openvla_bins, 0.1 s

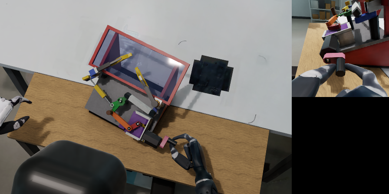R 81 142 1287, -82 -34 46, 50 -83 27, 14, tips 1 94 167, 1 132 180, -12 97 120, -32 101 120, -51 103 119. L -346 40 1192, 64 -3 77, 18 -97 -19, 38, tips -13 106 157, -14 165 162, 5 116 106, 20 117 104, 41 119 105. Camera 1315, 0 -41 -91

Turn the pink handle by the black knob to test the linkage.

126 128 124 129 128 127 0 128 128 128 128 128 128 128 128 128 128 128 128 128 128 128 128 128 128 128 128 128 113 128 128 128 128 128 128 128 128 128 128 128 128 128 128 128
